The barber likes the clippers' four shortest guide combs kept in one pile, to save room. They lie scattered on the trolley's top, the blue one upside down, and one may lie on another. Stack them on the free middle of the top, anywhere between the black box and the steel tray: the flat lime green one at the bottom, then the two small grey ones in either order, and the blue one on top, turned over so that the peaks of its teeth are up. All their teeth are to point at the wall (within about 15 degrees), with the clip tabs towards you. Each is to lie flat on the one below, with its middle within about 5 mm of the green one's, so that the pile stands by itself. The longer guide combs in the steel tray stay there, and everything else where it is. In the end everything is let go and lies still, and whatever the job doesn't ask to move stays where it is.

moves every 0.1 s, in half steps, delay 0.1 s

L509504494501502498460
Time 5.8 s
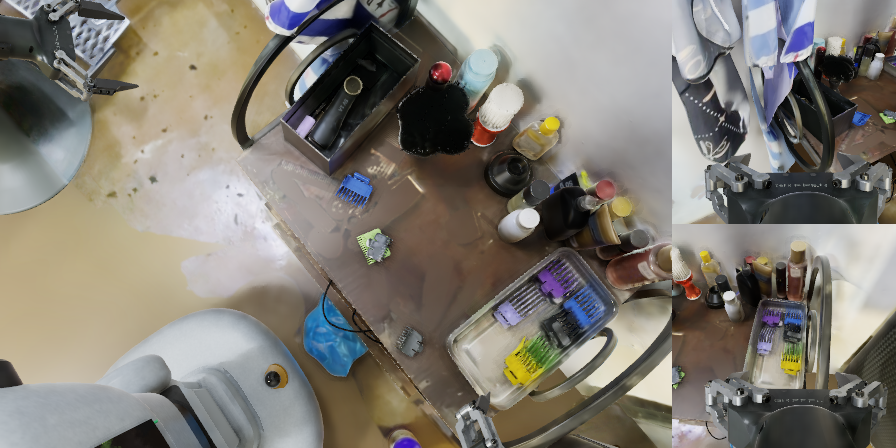C580 R547687221543582538567499426103e522611101 L427690343576562520523503403102e314654257

L520508487503506500460
L523512482503508500463e494462508
L526510482503508500482e493450510
L521516481500508500493
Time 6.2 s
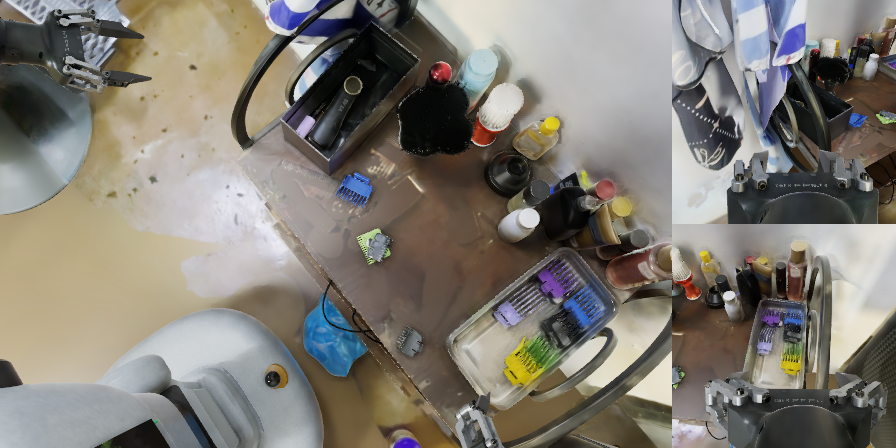C580 R547687221543582538567499426103e522611101 L430692341578560519520505402059e313651258

L524512481501508498500
L523512482503508500500e497476510
L524510481503508500500e499472512
L523512479
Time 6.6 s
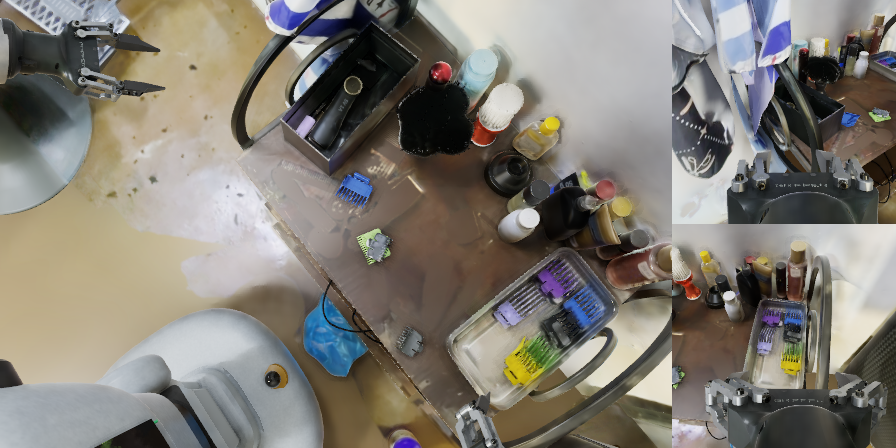C580 R547687221543582538567499426103e522611101 L435694338579560515515506401055e313647260

L524510481501504498500
L524510481501506498500
L524510481503506500500
L525510483503506500500
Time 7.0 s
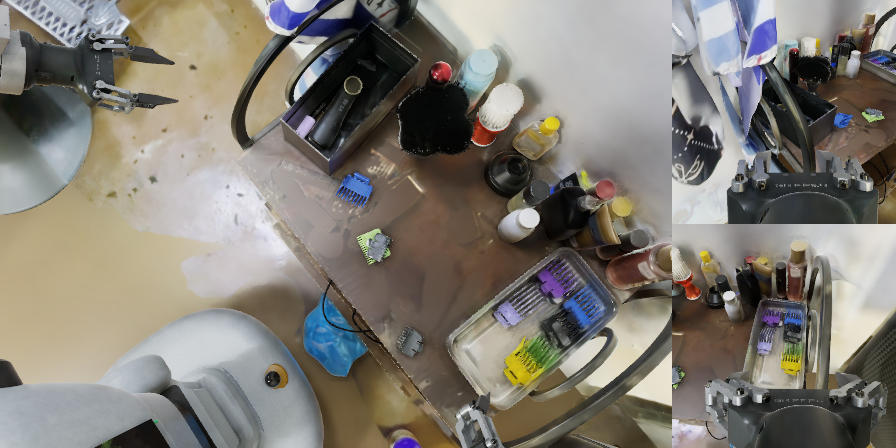C580 R547687221543582538567499426103e522611101 L439696335580559513512507401055e313645262

L526510482500506500500e503490517
L521510485e501488516
L520510483502504501500
L521510481503506500500
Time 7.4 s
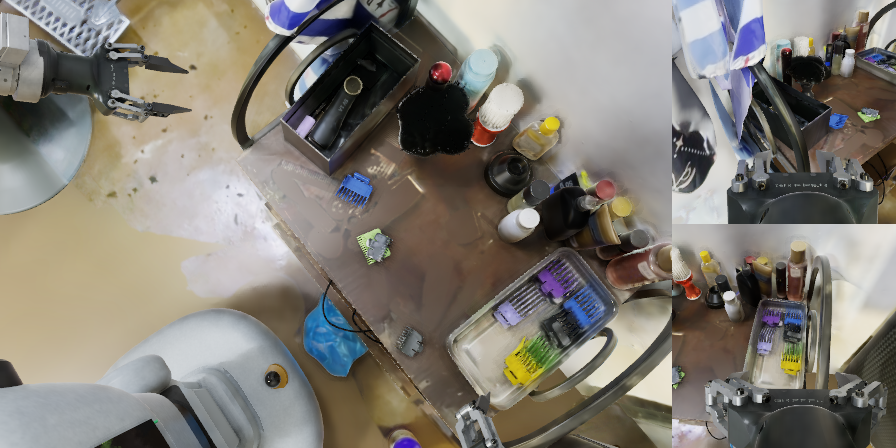C580 R547687221543582538567499426103e522611101 L444698332580559512509508401055e313644265

L524510481502506501500
L523512482502504501500
L524510481502506501500
L524510481
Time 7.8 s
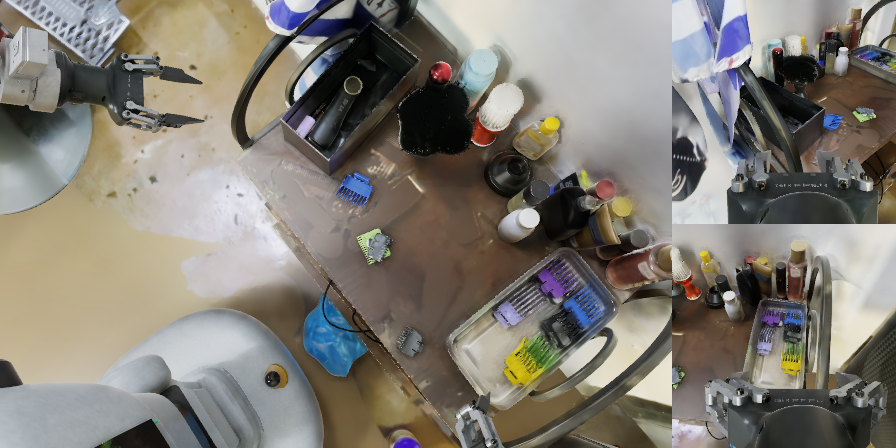C580 R547687221543582538567499426103e522611101 L448700328580559510506509401055e314644268

L525510483502504501500
L520510483
L519510484502504501500
L520510483502506501500
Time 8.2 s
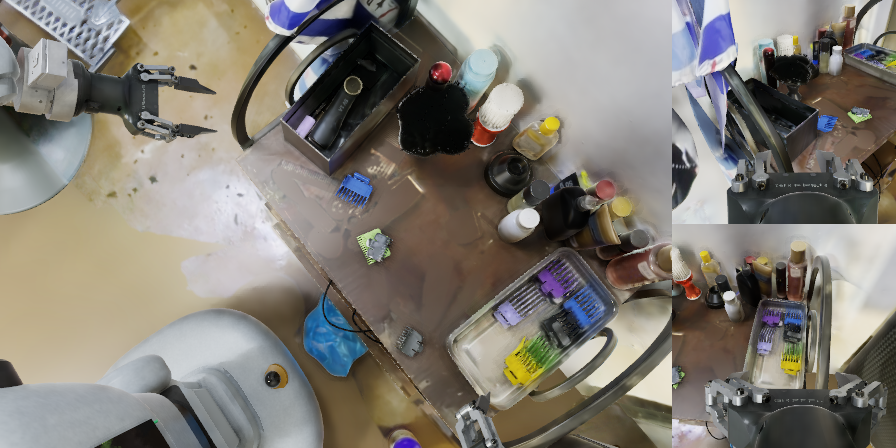C580 R547687221543582538567499426103e522611101 L452702326580560509503510401055e315645272

L523510482502506501500
L524510481
L524512481502504501500
L524512481500506503500e509490532
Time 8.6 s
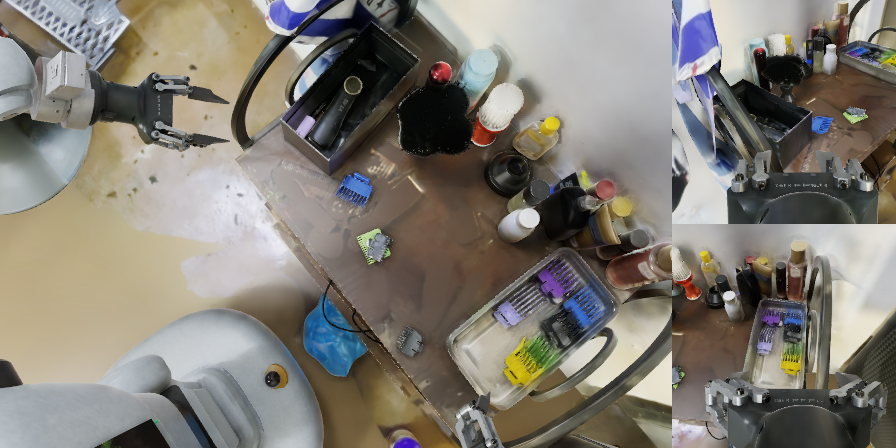C580 R547687221543582538567499426103e522611101 L457704322580560507500511401055e316645276

L523510482500506503500e511488533
L517510483
L517510483500504503500
L520512483
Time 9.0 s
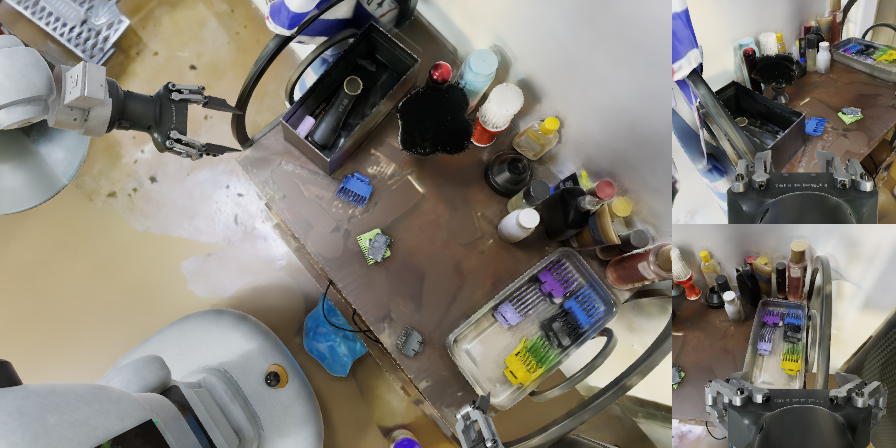C580 R547687221543582538567499426103e522611101 L461706320579561505497512401055e318643282

L524510481500504503500
L523512479500506503500
L524510481500506503500
L523510482502504504500
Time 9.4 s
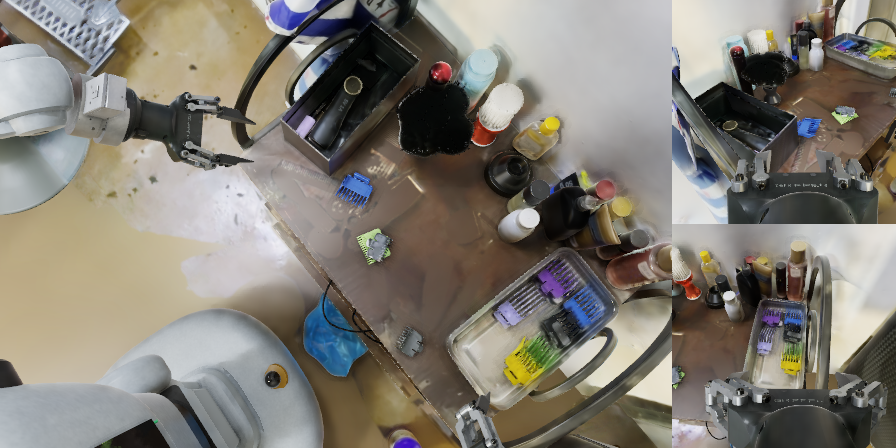C580 R547687221543582538567499426103e522611101 L466709316578563503494512401055e321643288

L521510481502504504500
L519508481e516486529
L519510484500504503500e518486533
L520510483500506503500
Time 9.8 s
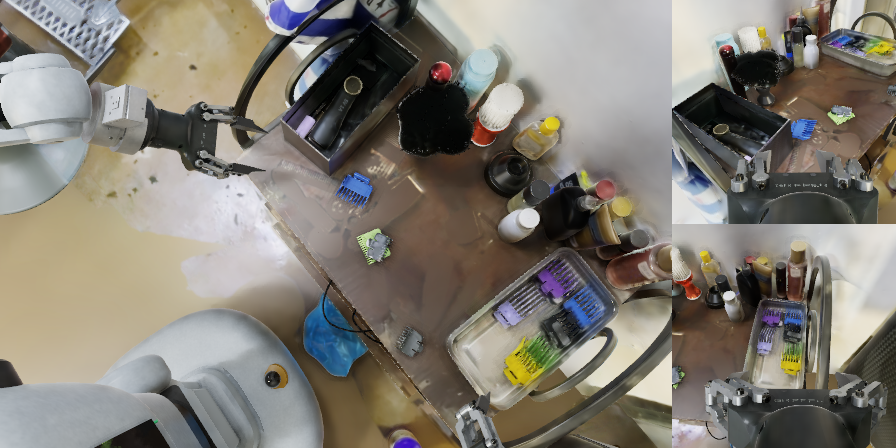C580 R547687221543582538567499426103e522611101 L470711313576565502492513401055e324642294

L520512483499506504500
L522512484501504506500
L524512485501504506500
L521512481499506504500
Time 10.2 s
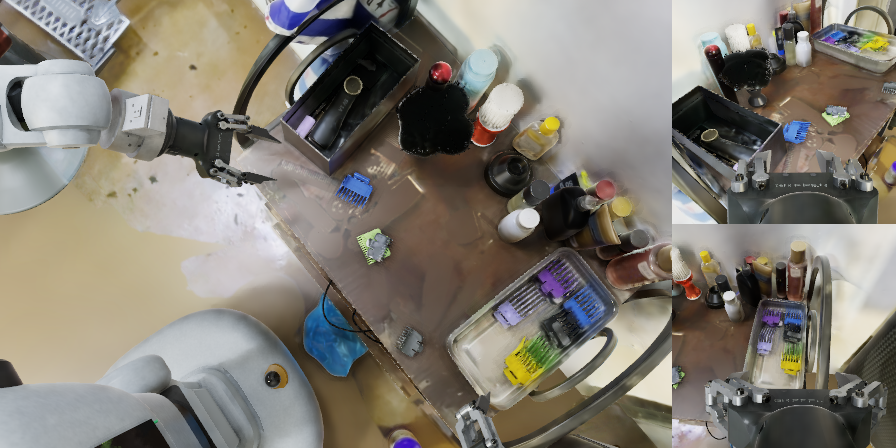C580 R547687221543582538567499426103e522611101 L475713310574567500488513402055e329641301

L520512483500506503500
L516510489
L517510487501504506500
L521512485501504506500
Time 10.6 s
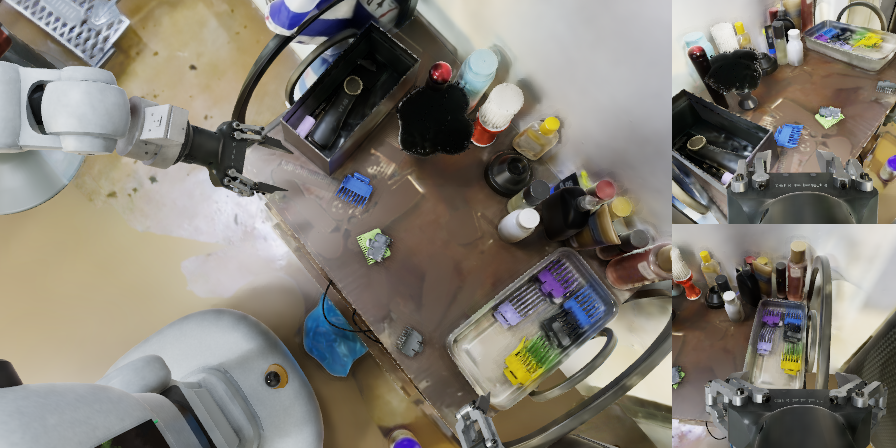C580 R547687221543582538567499426103e522611101 L479715306572569497484513402055e336640309

L524510485501504506500
L520512483500504507500
L522512484501506506500
L521512485501506506500
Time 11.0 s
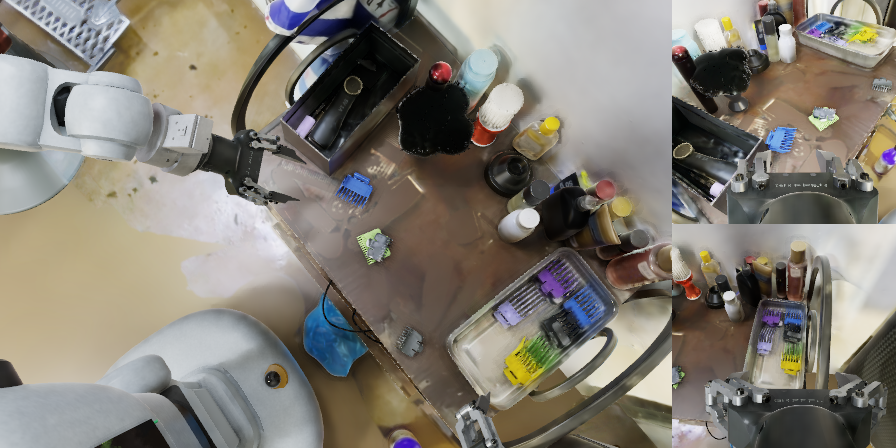C580 R547687221543582538567499426103e522611101 L483717303570572495480513403055e342639315

L520512487501504506500
L517510490
L517512487501504506500
L521512485500506507500
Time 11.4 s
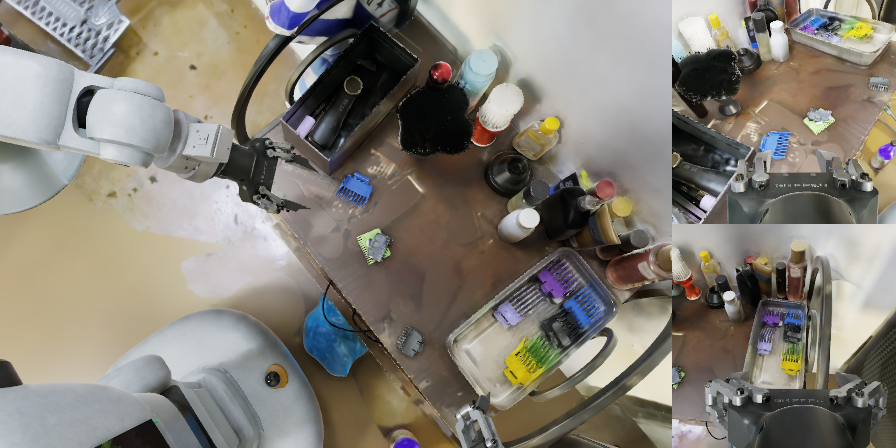C580 R547687221543582538567499426103e522611101 L487719300567574494477512403055e350637321

L521512485500506507500
L520512490501504506500
L521512488501506506500
L522514487500506507500
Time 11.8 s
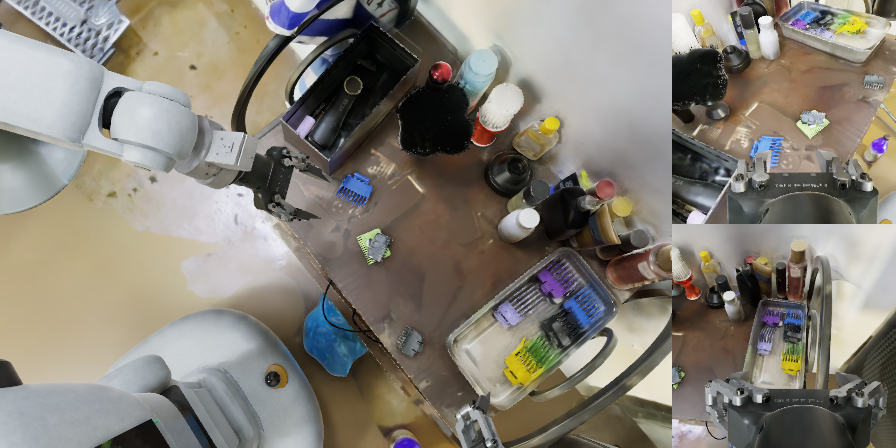C580 R547687221543582538567499426103e522611101 L491722297563577491473511404055e359635326

L522514487501504508500
L517510490501504506500
L517510487501506506500
L518512489500506507500
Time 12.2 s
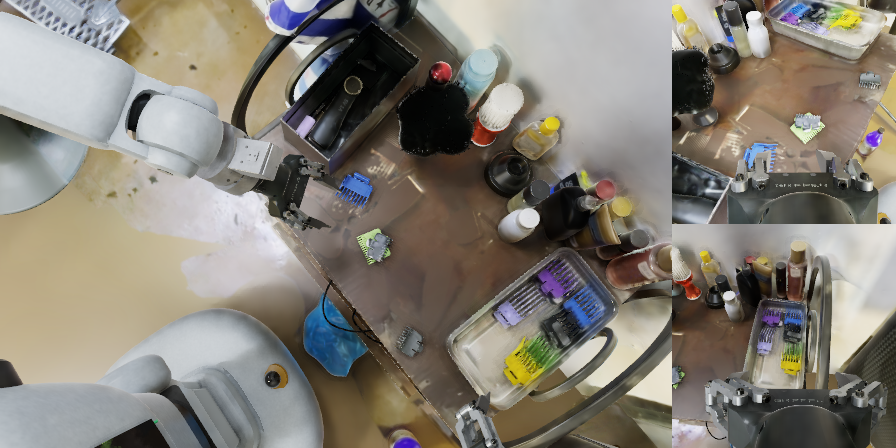C580 R547687221543582538567499426103e522611101 L495724294559580489469510405055e369633330

L522512487498506509500
L520512490498504509500e559472514
L520510490500506507500e558466513
L518510493502506507500
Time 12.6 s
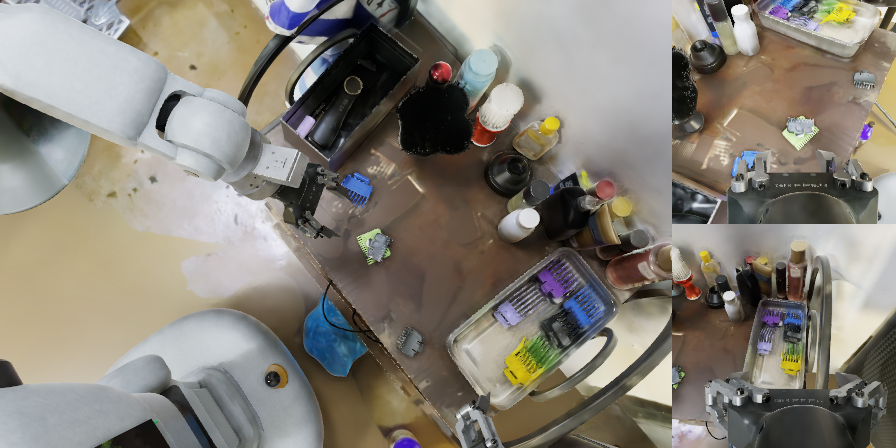C580 R547687221543582538567499426103e522611101 L499727291554583485464507407055e379630333

L516510492501504506500
L513508492501504506500
L512508494e542468501
L508504496e533462499
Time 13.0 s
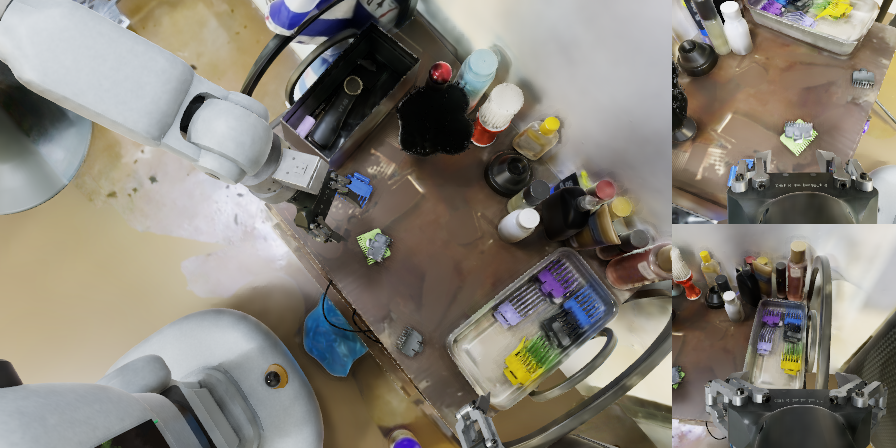C580 R547687221543582538567499426103e522611101 L503728289550585484461505408055e387627335

L504506501502502504500
L506508499500504507500
L508506496498504506500
L510504500499504504500e539464494
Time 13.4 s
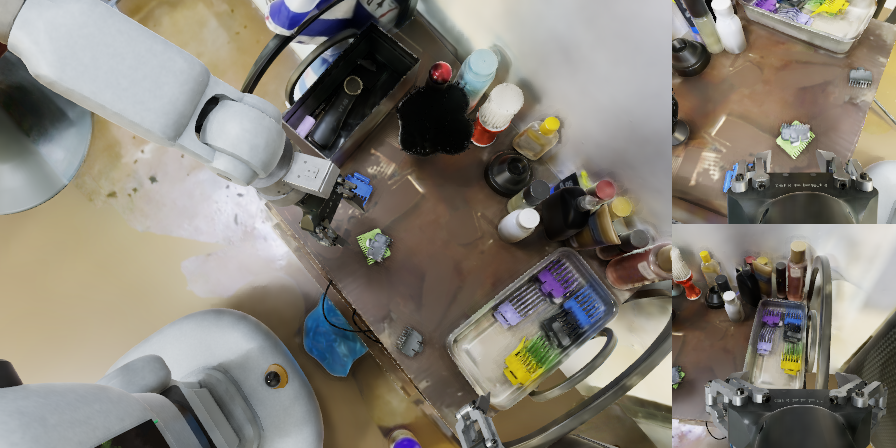C580 R547687221543582538567499426103e522611101 L504730288547586483459504409055e394621334

L508506496e543454492
L507506500502502504500
L504508498501502506500
L507504498499504504500
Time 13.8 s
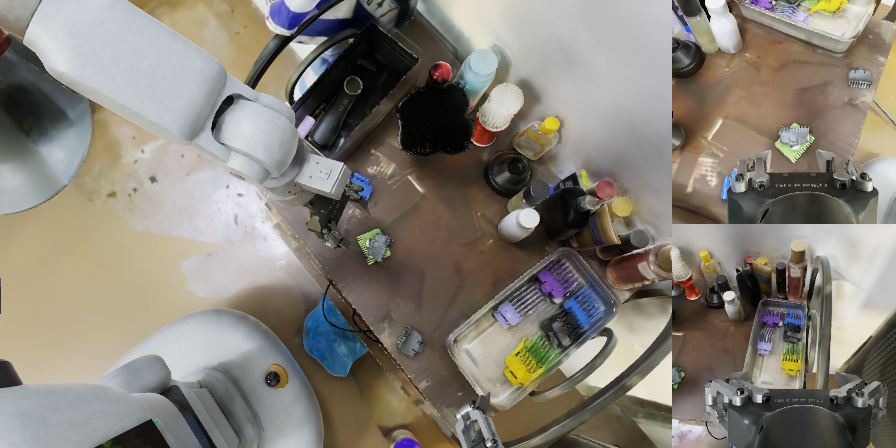C580 R547687221543582538567499426103e522611101 L505731287544588481457503410055e401615333

L507504498499504504500e536466489
L507506498e544460485
L506506499502504504500
L506506499501504506500
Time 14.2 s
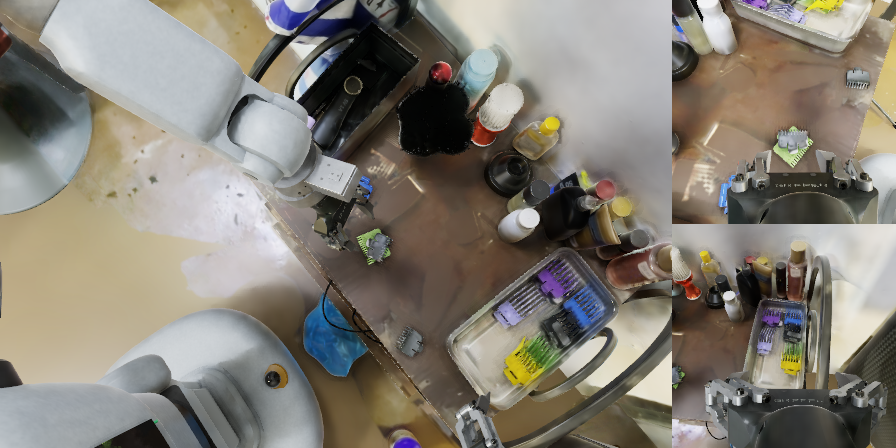C580 R547687221543582538567499426103e522611101 L507732286542589480455501411055e408610331

L508504499499504504500
L507504498e531474485
L503504500e524476488
hold
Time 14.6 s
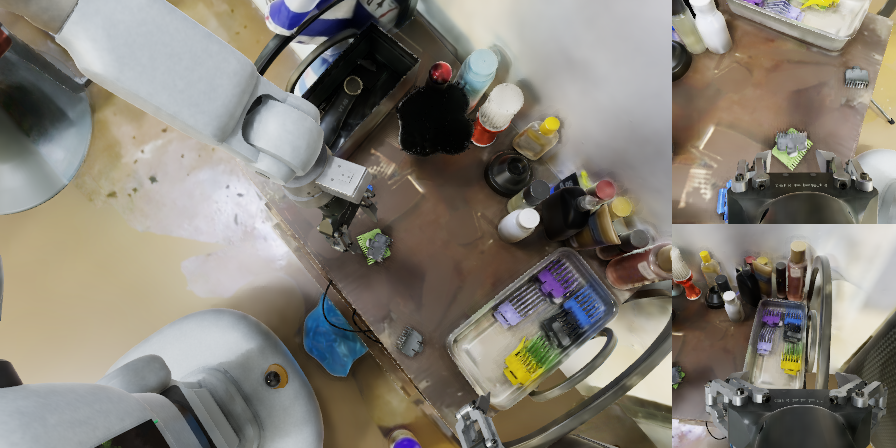C580 R547687221543582538567499426103e522611101 L508733285539589478453499412055e413607330

hold
hold
hold
L505510496
L513518492
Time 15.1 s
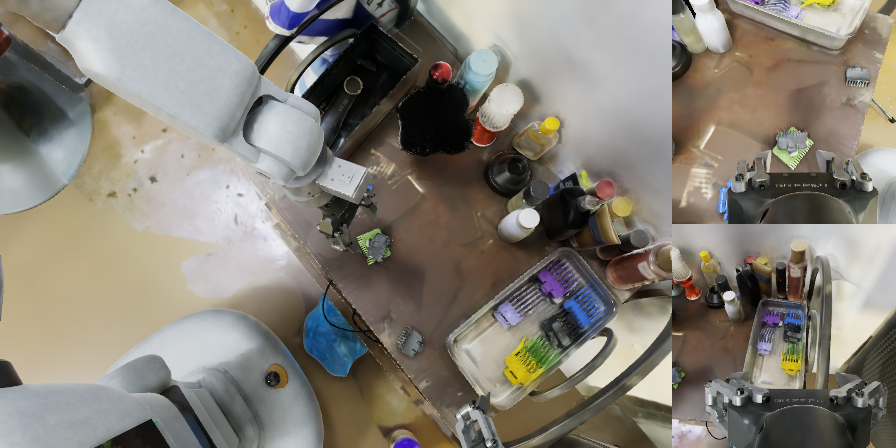C580 R547687221543582538567499426103e522611101 L508733285539590479453500412055e414606329

L516524489
L517522490e541498488
L512514494e534490488
L508514499
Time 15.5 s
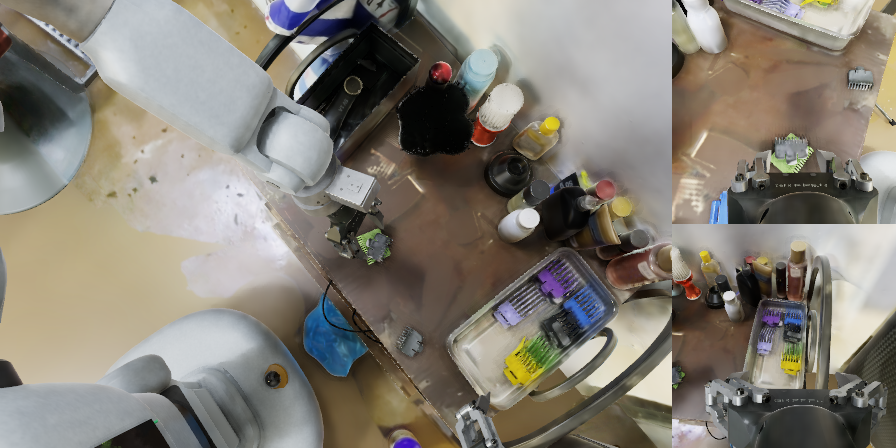C580 R547687221543582538567499426103e522611101 L511737283539589478453499412055e420607328

L510518500
L509522494
L506512495
L504510498
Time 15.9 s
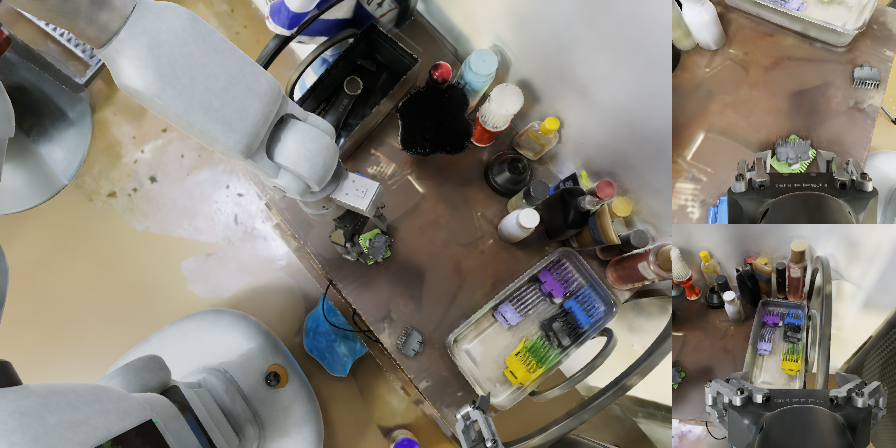C580 R547687221543582538567499426103e522611101 L512741282539590479453499412055e424608327

L503512500
L501510498
L501506498
L503504500500500500476
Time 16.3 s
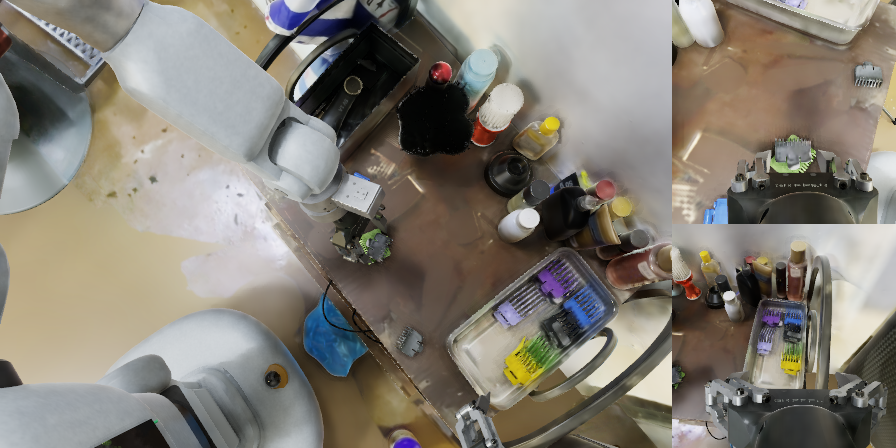C580 R547687221543582538567499426103e522611101 L513743282539590478453499412055e425609327

L502502501500500500476
L502500501500500500484
L500500500502500501489e508494496
L500500500502500501489e508494496
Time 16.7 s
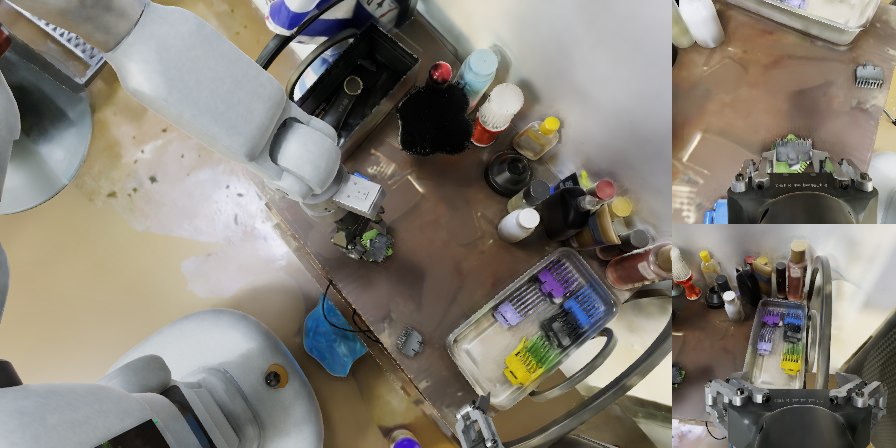C580 R547687221543582538567499426103e522611101 L513743282539590478453499412043e425609327

L500502500500502500489
L495492504
L491482506
L489474504
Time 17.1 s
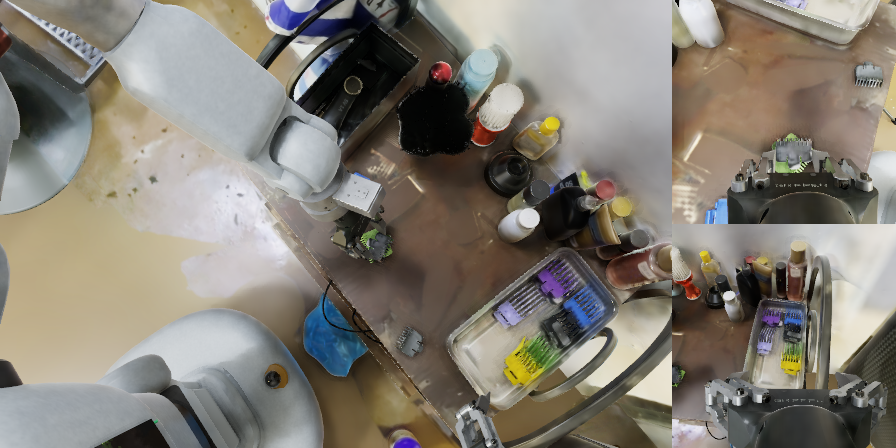C580 R547687221543582538567499426103e522611101 L513742283539590478453499412043e425608327

L488474503
L486474505
L489482504
L494492501
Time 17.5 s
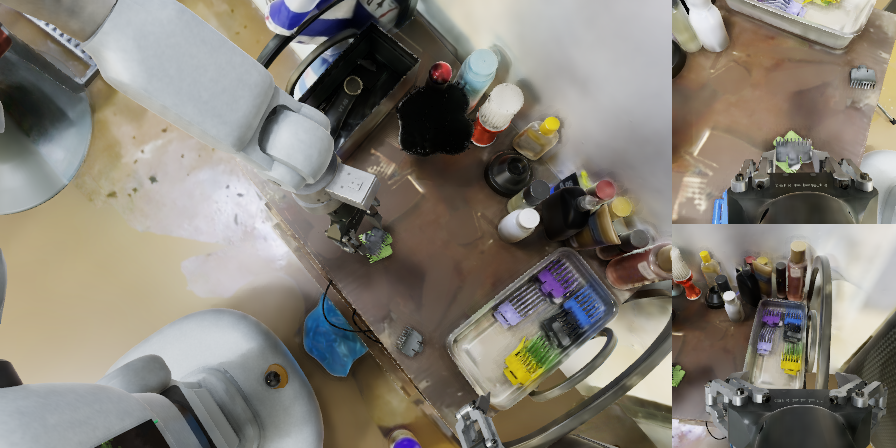C580 R547687221543582538567499426103e522611101 L511737284539590478453499412043e421605327

hold
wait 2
L488498506
L479496512
L475496514
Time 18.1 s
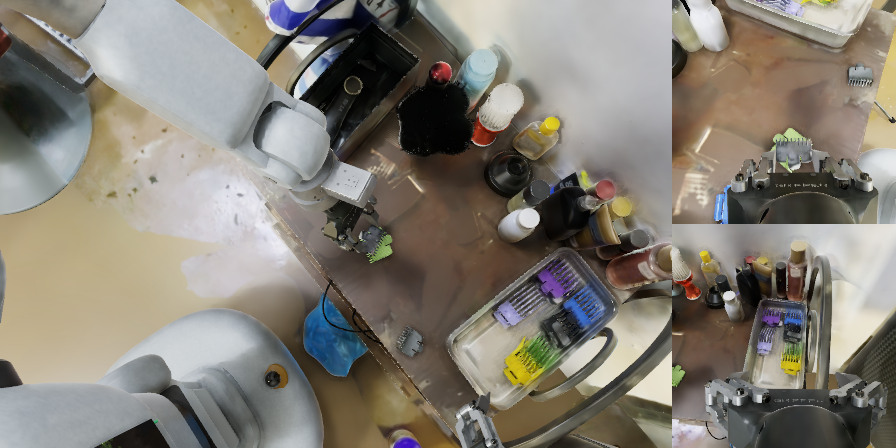C580 R547687221543582538567499426103e522611101 L509736285539590478452499412043e418604328

L475496514
L475496514
L476496515
L476496515e480488497
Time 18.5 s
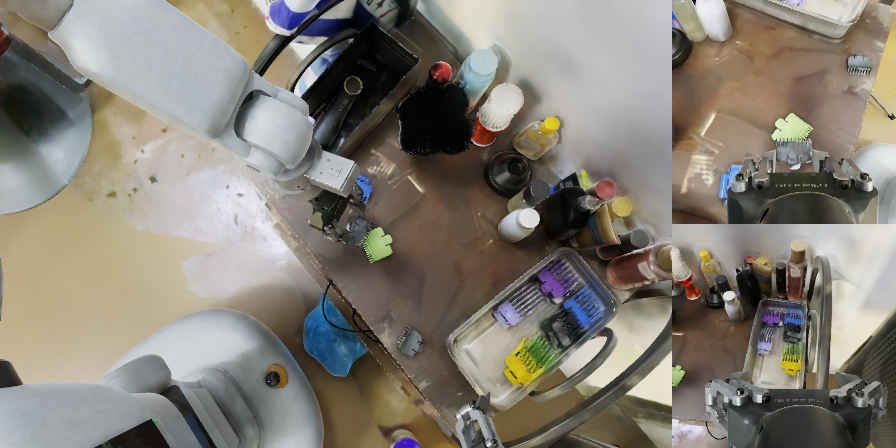C580 R547687221543582538567499426103e522611101 L504735288539590478452499412043e413603328

L479496512e482486497
L482496511
L483498510
L484498511
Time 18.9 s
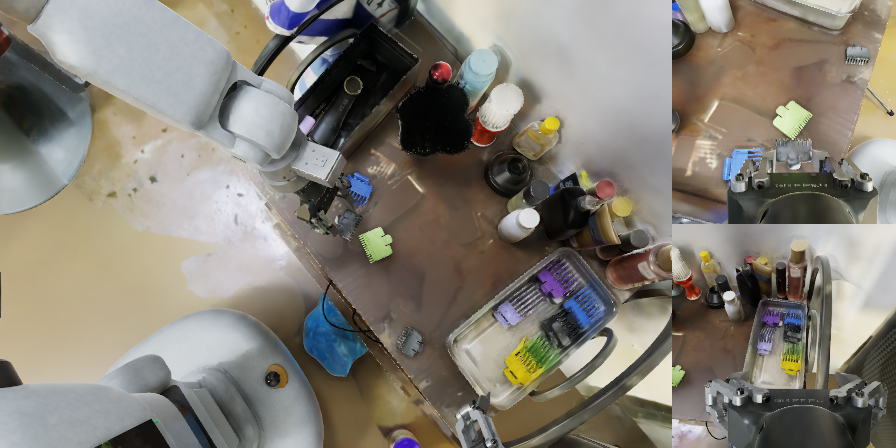C580 R547687221543582538567499426103e522611101 L499735291538590479452499412043e408602328

L487498508
L488498506
L488498506
L491498506
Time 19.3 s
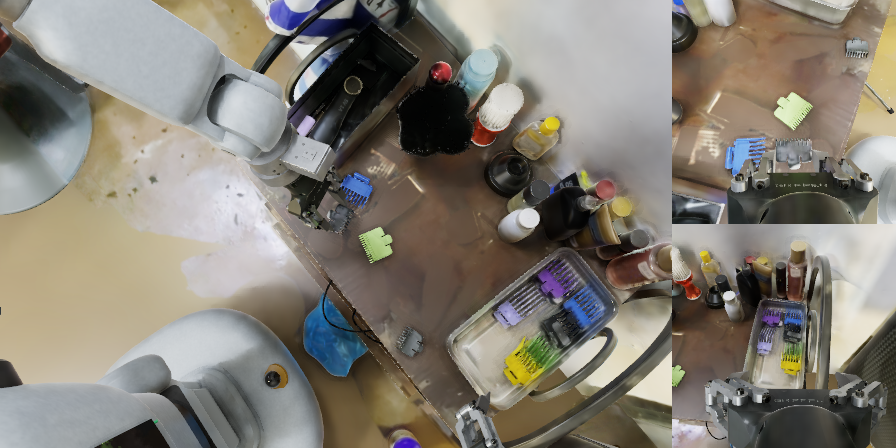C580 R547687221543582538567499426103e522611101 L496734293538590479452499412043e405602329

L491500506
L492500504
L492498504
L495498504
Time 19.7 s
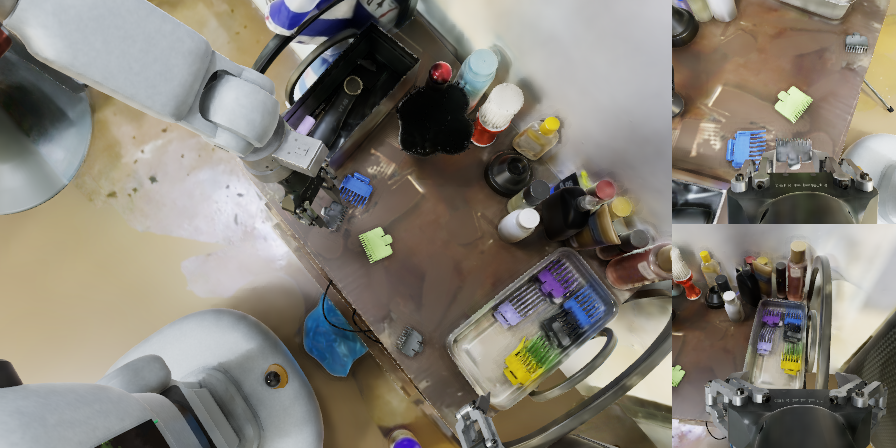C580 R547687221543582538567499426103e522611101 L494734294538590478453499412043e402602329

L494498505
L494498505
L495498504
L493500502
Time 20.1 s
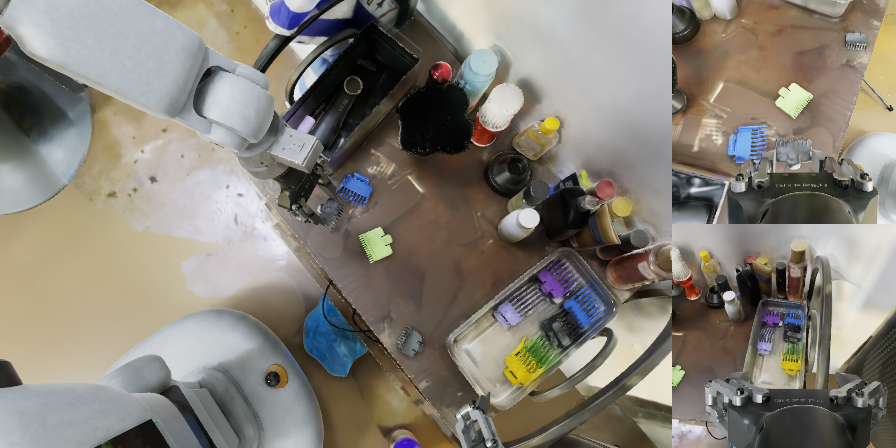C580 R547687221543582538567499426103e522611101 L493734295538590479453499412043e400602329

L492500504
L492498504
L495498504e497492498
L496498502e500492497
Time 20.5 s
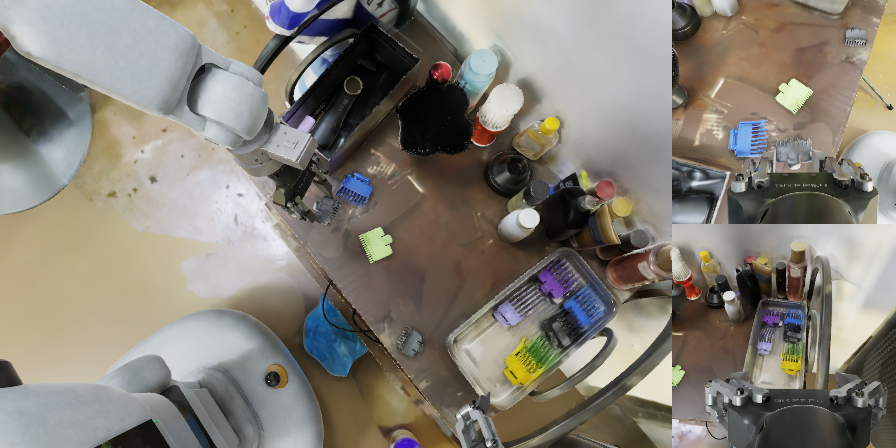C580 R547687221543582538567499426103e522611101 L491734296538590478453499412043e398602329

hold
hold
hold
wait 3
R493518522491494506460
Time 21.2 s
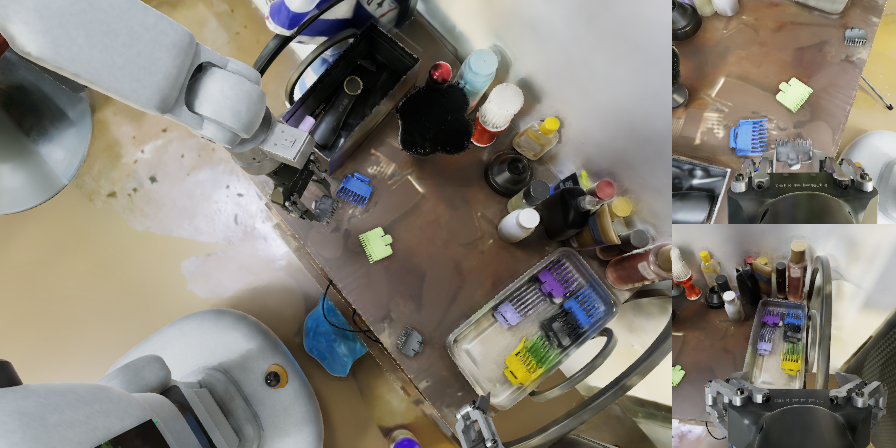C580 R547687221543582538567499426103e523610102 L491734296539590478452499412043e398601329

R485538544480488510460
R489534542481490509468
R489534544485492506488
R485540551487492508500
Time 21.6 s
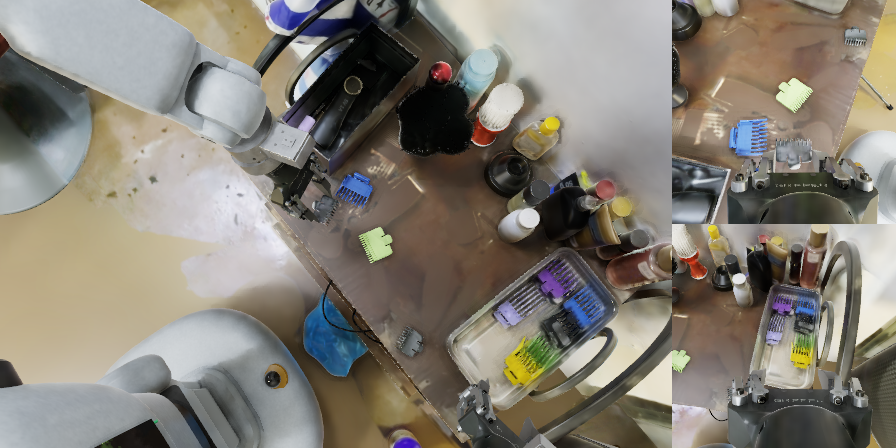C580 R544693228536588532571496430063e529601116 L491734296539590478452499412043e398601329

R482546554487492508500
R491530536491496506500e516474572
R489530539491496506500e514478572
R487536548491496506500
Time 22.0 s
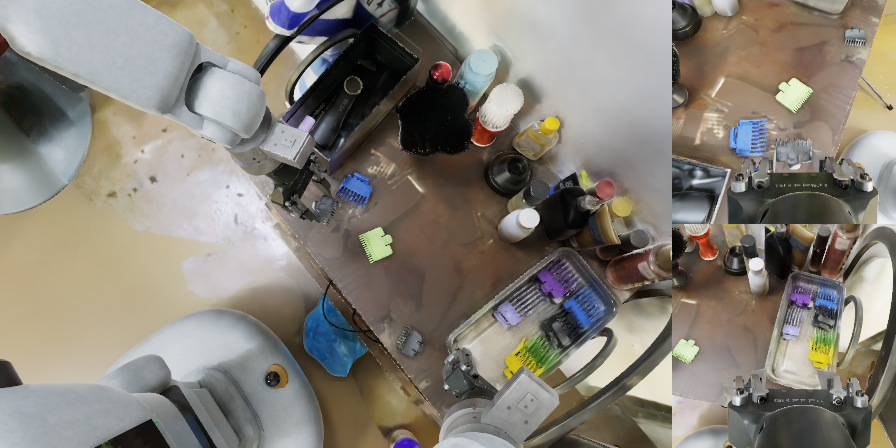C580 R541701237530592526575494434062e534595133 L491734296539590478452499412043e398601329

R480544557490494507500
R487530538494496505500
R484528538494498505500
R478536546492500507500
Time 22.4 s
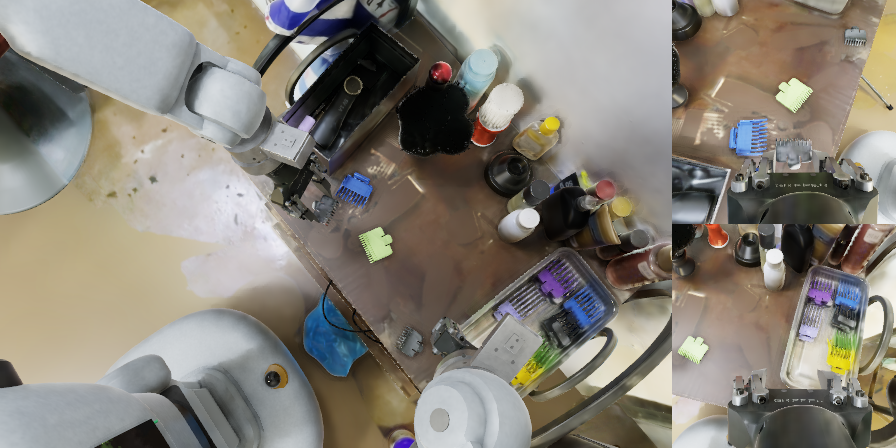C580 R538707246526594521577493437062e537594149 L491734296539590478452499412043e398601329

R474542555492498507500
R484528538495498504500
R481526539495502504500e515532551
R474534548495504506500e516546562
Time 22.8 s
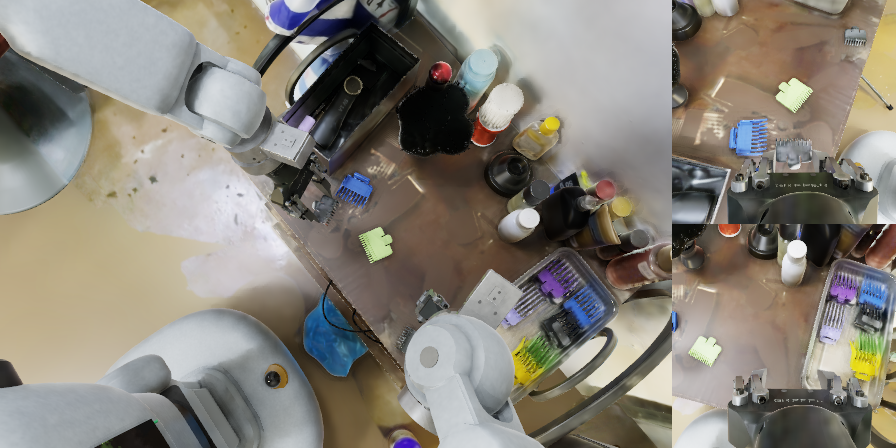C580 R533714254522596517578493437062e539597163 L491734296539590478452499412043e398601329

R464542558494502508500
R480526537496502505500
R471526539498506506500e527598525
R465530544496512505500e525624536
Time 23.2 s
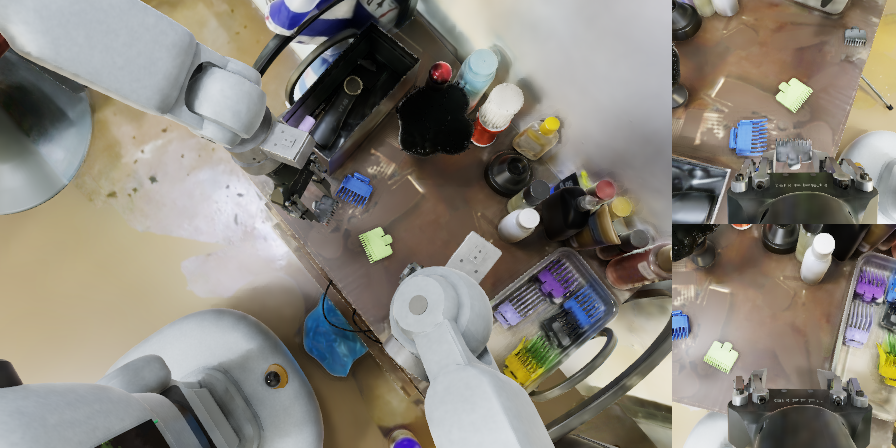C580 R529720263520597513576493436062e542609173 L491734296539590478452499412043e398601329

R448540556497514510500
R463524540500508507500
R464520535501514506500
R459522539500522503500
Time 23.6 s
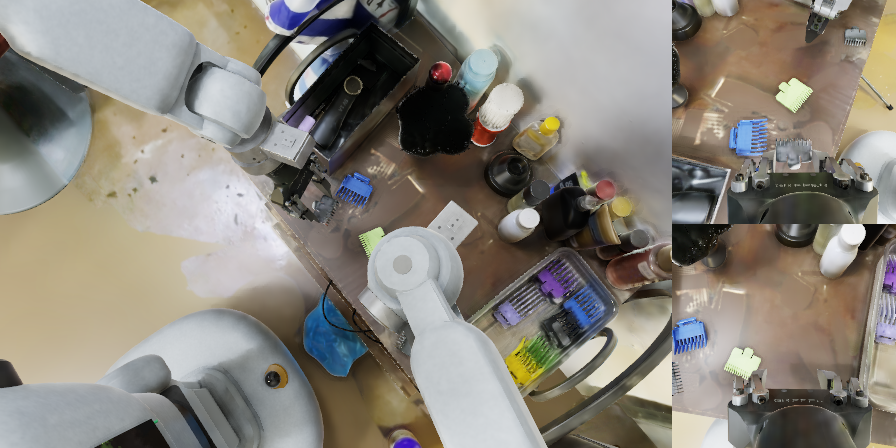C580 R522725271517598510571494430062e545627181 L491734296539590478452499412043e398601329

R445528541499520504500
R464516525500512503500
R473510520502514501500
R474510518503520500500
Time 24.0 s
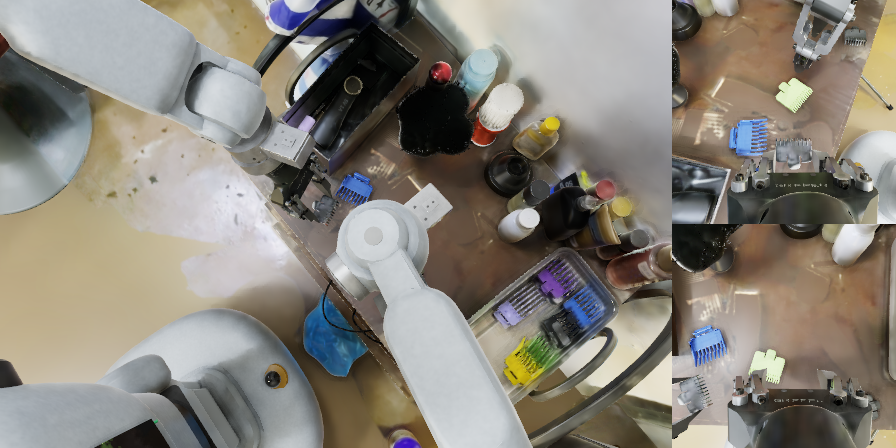C580 R514729278517598508561496421062e543636189 L491734296539590478452499412043e398601329

R467512518502518501500
R475510514500514500500
R483506510500510500500
R485506506503510500500
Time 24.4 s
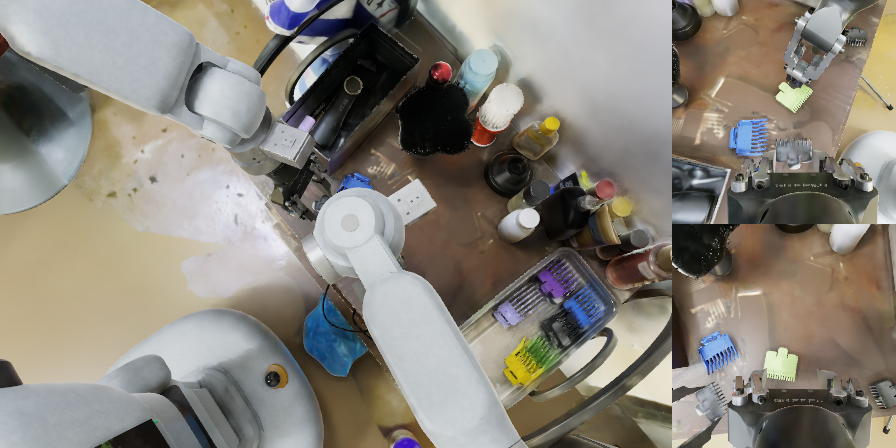C580 R510731281518598507551496414062e541639194 L491734296539590478452499412043e398601329

R488508506503512500500
R486508505502510501500
R488508506500510500500
R491506506501512498500
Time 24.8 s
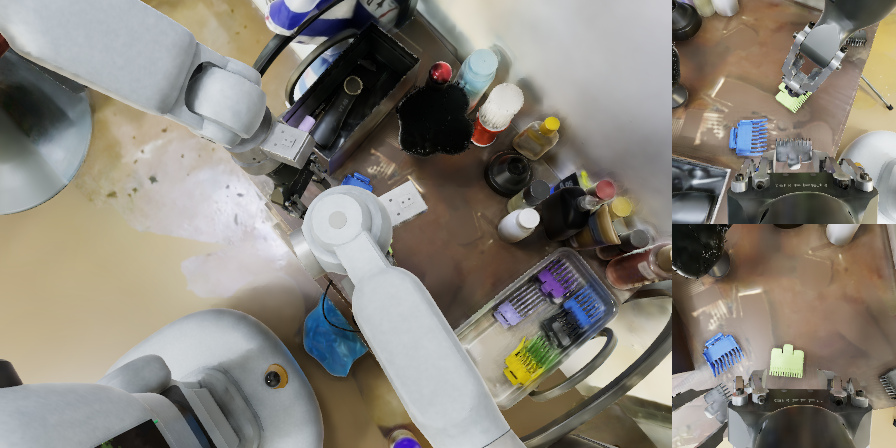C580 R508732283519598507544498410062e540640196 L491734296539590478452499412043e398601329

R489506504503512500500
R493506502500508500500
R494504501
R496502502
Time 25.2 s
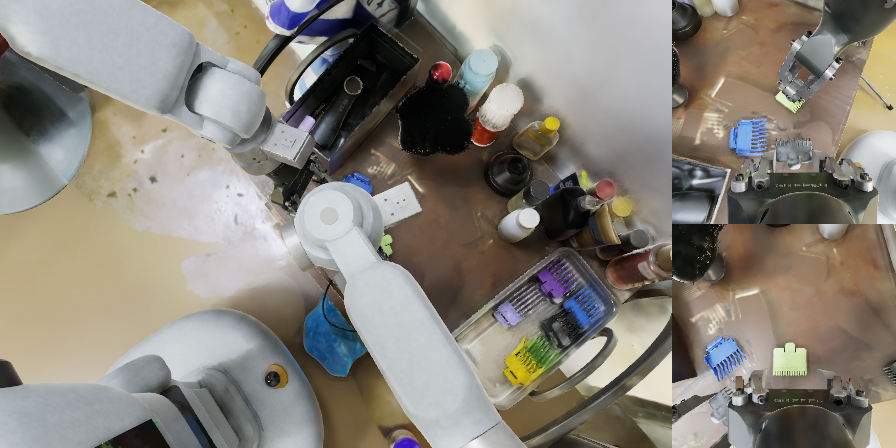C580 R507733284520598506538498408062e539641198 L491734296539590478452499412043e398601329

hold
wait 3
R508522503
R517542507
R518546503500498500500
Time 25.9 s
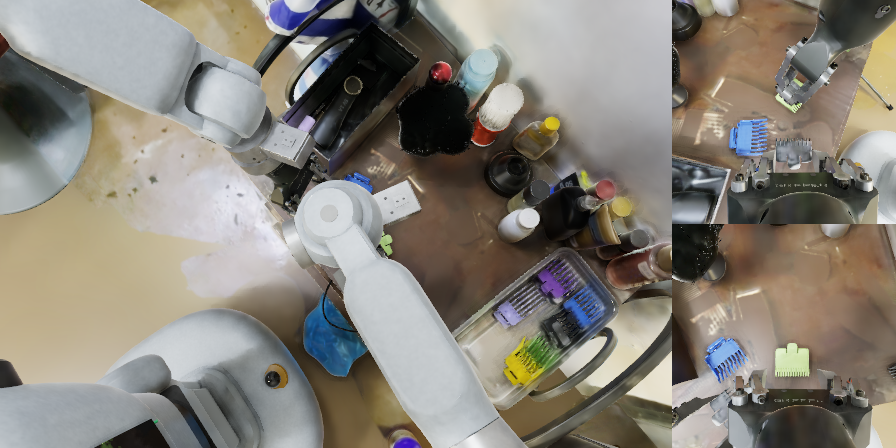C580 R507735285520598506538498407062e538642198 L491734296539590478452499412043e398601329

R513540502
R509528502
R506522499
R503512500
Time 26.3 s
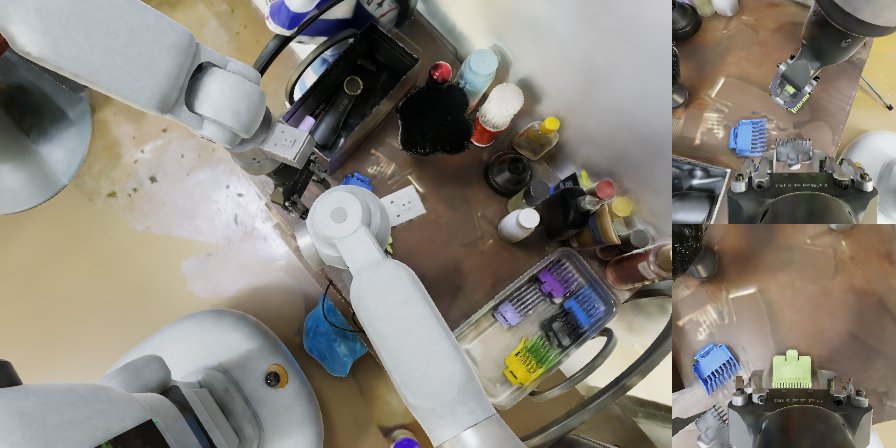C580 R509742285520598506538498408062e538646198 L491734296539590478452499412043e398601329

R500508500
R502504501501500498475
R500502500501500498475
R500502500500500500483
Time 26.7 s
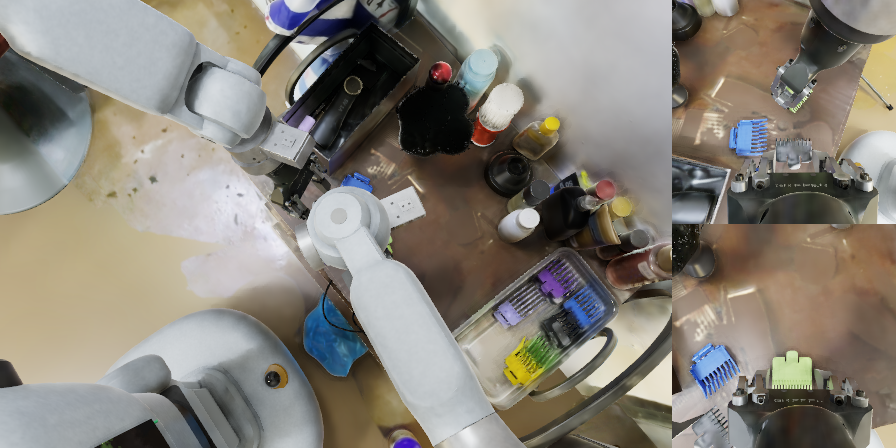C580 R510744285520598506538498407052e538647199 L491734296539590478452499412043e398601329

R498502499500498500490
R500502500500498500490
R500500500500500500490
R498490499
